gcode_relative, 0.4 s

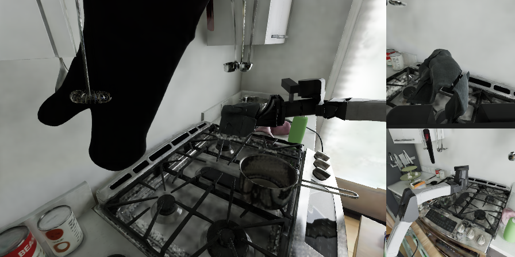R 646 -77 237, 89 42 -15, 43 -90 6, 14. Camera 504 547 508, 51 -74 -43, -83 -56 -2

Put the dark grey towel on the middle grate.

G91 G1 X10.8 Y-4.4 Z-2.8 A0.7 B0.1 C1.3 S0.0
